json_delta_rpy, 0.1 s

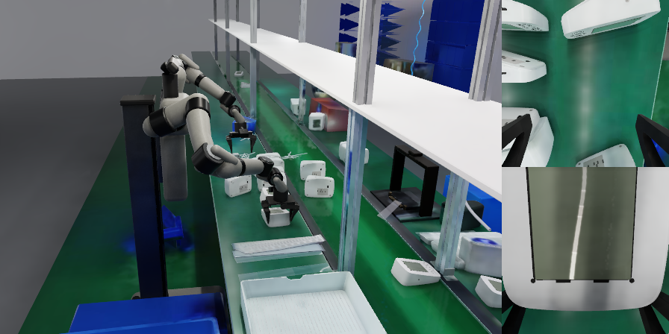R 385 -205 30, -1 6 -100, 100 9 0, 89. L 287 241 172, 1 -20 -98, -100 -4 0, 90. Camera 73 -1745 820, 12 93 -34, 99 -13 0

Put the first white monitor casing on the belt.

{"right": {"position": {"x": 1.5, "y": 2.1, "z": 0.1}, "grip": 1.00}}
